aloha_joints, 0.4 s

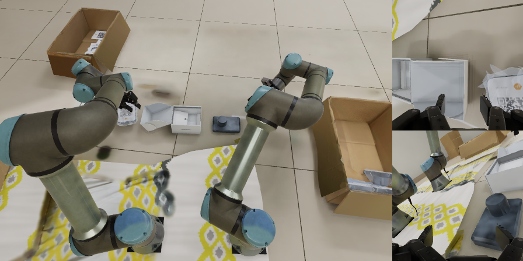R joints 61 -31 47 -34 -73 36, 566 -274 109, -65 69 -31, 74 48 -47, 88. L joints 102 -66 94 -110 -122 17, 569 324 130, -2 -53 -85, 2 85 -53, 53. Camera -126 -11 1005, 54 2 -84, 2 -100 -1
[1.777, -1.160, 1.647, -1.916, -2.124, 0.289, 0.60, 1.071, -0.549, 0.815, -0.596, -1.275, 0.635, 1.00]

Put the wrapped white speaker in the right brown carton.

[1.777, -1.160, 1.647, -1.916, -2.124, 0.289, 0.60, 1.093, -0.594, 0.876, -0.688, -1.292, 0.502, 1.00]
